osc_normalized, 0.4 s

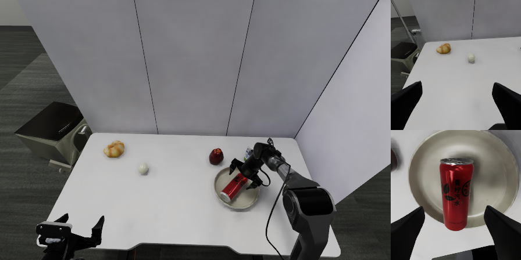R 366 -211 96, 1 23 -97, -64 -75 -18, 84. L 120 312 259, 88 4 -47, 0 -100 -7, 100. Camera -73 -28 881, 68 2 -73, 4 -100 1

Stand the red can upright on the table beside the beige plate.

[0.004, 0.000, -0.001, 0.001, 0.006, -0.010, -0.69, 0.000, 0.000, 0.000, 0.000, 0.000, 0.000, -1.00]
